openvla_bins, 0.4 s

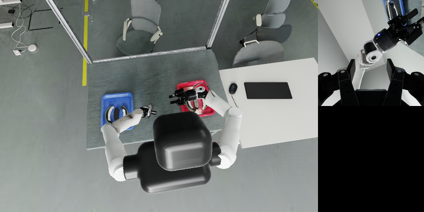R 80 -42 1120, -97 23 6, 19 65 73, 57. L -81 46 1306, 8 6 99, -98 -18 9, 57. Camera 1260, -2 -36 -93

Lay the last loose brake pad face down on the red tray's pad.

128 128 128 128 128 128 169 129 131 134 128 128 128 167
